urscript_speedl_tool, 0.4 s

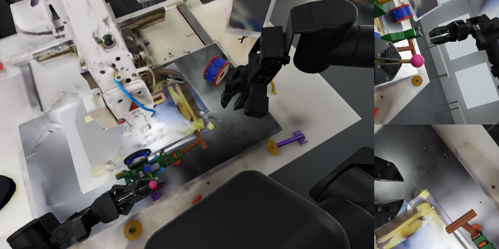R 134 579 319, -14 99 1, -98 -14 15, 30. L -107 624 77, 88 2 47, 44 31 -84, 6. Camera 757, 0 92 39, 100 0 0

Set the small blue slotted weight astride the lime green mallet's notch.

speedl(in_tool([0.000, 0.000, 0.000, 0.00, 0.00, 0.00]), a=5) # right
rq_move(182) # right
speedl(in_tool([-0.014, 0.003, 0.002, 0.01, 0.00, 0.04]), a=5) # left
rq_move(255) # left
